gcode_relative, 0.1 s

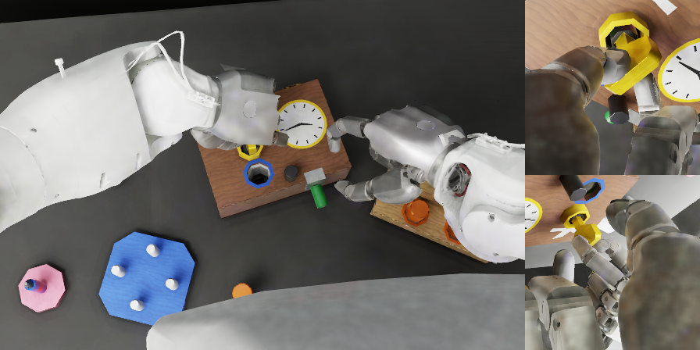R 405 -86 160, 0 50 -87, -100 0 0, 40, tips -50 -73 198, -47 -119 197, -22 -77 97, -3 -81 92, 17 -86 82. L 470 26 113, 19 0 -98, 11 -99 2, 8, tips -38 92 189, -38 107 190, -17 81 98, 1 83 91, 21 85 83. Camera 196 38 899, 27 -3 -96, -10 -99 0

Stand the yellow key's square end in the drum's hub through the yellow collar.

T1 G91 G1 X-3.2 Y-8.1 Z2.8 A-1.1 B-0.8 C2.4 S42.1
T2 G91 G1 X-0.5 Y-0.5 Z0.1 A0.0 B0.0 C0.0 S27.9
T2 M100 (index) -0.6 1.8 1.0
